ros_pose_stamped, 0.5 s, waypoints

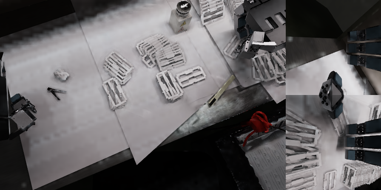R 613 -267 35, -2 -16 -99, -94 34 -4, 34, tips -109 -66 130, -105 -106 129, -79 -123 130, -57 -142 123. L 444 388 114, 26 44 -86, 65 57 49, 43, tips -108 65 132, -109 114 132, -85 132 132, -61 151 125. Camera 288 57 547, 29 -1 -96, -2 -100 0
right_pose: {position: {x: 0.6131, y: -0.2670, z: 0.0352}, orientation: {x: 0.570, y: -0.818, z: 0.059, w: 0.054}}
right_gripper: {position: 0.0343}
right_thumb: {thumb_x: -0.1088, thumb_y: -0.0664, thumb_z: 0.1301}
right_index: {index_x: -0.1046, index_y: -0.1061, index_z: 0.1288}
right_middle: {middle_x: -0.0792, middle_y: -0.1233, middle_z: 0.1296}
right_ring: {ring_x: -0.0566, ring_y: -0.1424, ring_z: 0.1231}
left_pose: {position: {x: 0.4440, y: 0.3882, z: 0.1138}, orientation: {x: 0.378, y: 0.887, z: 0.264, w: 0.035}}
left_gripper: {position: 0.0428}
left_thumb: {thumb_x: -0.1082, thumb_y: 0.0649, thumb_z: 0.1315}
left_index: {index_x: -0.1092, index_y: 0.1135, index_z: 0.1324}
left_middle: {middle_x: -0.0845, middle_y: 0.1318, middle_z: 0.1324}
left_ring: {ring_x: -0.0615, ring_y: 0.1508, ring_z: 0.1251}

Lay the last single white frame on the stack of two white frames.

right_pose: {position: {x: 0.6229, y: -0.2724, z: 0.0307}, orientation: {x: 0.674, y: -0.733, z: 0.076, w: 0.042}}
right_gripper: {position: 0.0335}
right_index: {index_x: -0.1044, index_y: -0.1059, index_z: 0.1287}
right_middle: {middle_x: -0.0787, middle_y: -0.1226, middle_z: 0.1294}
right_ring: {ring_x: -0.0562, ring_y: -0.1418, ring_z: 0.1230}
left_pose: {position: {x: 0.4440, y: 0.3882, z: 0.1138}, orientation: {x: 0.375, y: 0.888, z: 0.266, w: 0.033}}
left_gripper: {position: 0.0418}
left_thumb: {thumb_x: -0.1085, thumb_y: 0.0656, thumb_z: 0.1310}
left_index: {index_x: -0.1095, index_y: 0.1139, index_z: 0.1325}
left_middle: {middle_x: -0.0841, middle_y: 0.1313, middle_z: 0.1323}
left_ring: {ring_x: -0.0612, ring_y: 0.1504, ring_z: 0.1250}
